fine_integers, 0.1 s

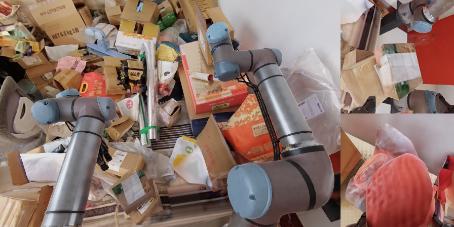R 691 -372 519, 19 -44 -88, -92 -40 0, 83. L 392 251 443, -71 -24 -66, -66 -7 75, 88. Camera 138 41 1095, 56 -11 -82, -23 -97 -2
69147,-37231,51920,23459,-15392,5947,8278,39183,25059,44322,18041,-15092,-5574,8760

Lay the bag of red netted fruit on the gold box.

69076,-37182,51819,23450,-15393,5952,4297,39192,25058,44316,18043,-15086,-5583,8760
